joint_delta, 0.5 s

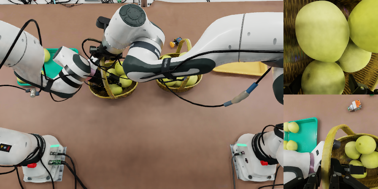R joints 41 31 26 -89 -17 145 72, 363 199 278, 19 44 -88, 5 -90 -44, 20. L joints -12 16 -27 -145 -79 155 28, 317 174 42, -13 -57 -81, 18 -82 55, 88. Camera -53 20 938, 35 1 -94, -1 -100 -1

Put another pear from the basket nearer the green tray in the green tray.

R499501501497501495496480 L496500502500504502496458
